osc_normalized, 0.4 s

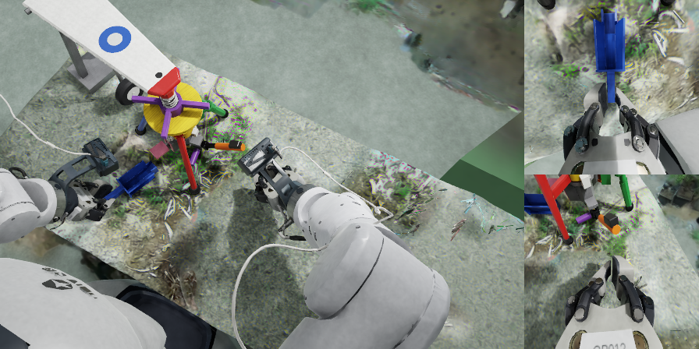R 465 -44 52, 27 77 -58, 94 -33 0, 0. L 279 197 25, 46 -20 -87, -33 -94 4, 12. Camera 176 -213 956, 30 17 -94, 48 -88 0

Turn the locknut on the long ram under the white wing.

[-0.001, -0.002, -0.002, 0.000, 0.000, 0.000, 1.00, 0.142, -0.055, -0.003, 0.013, -0.013, 0.009, 1.00]
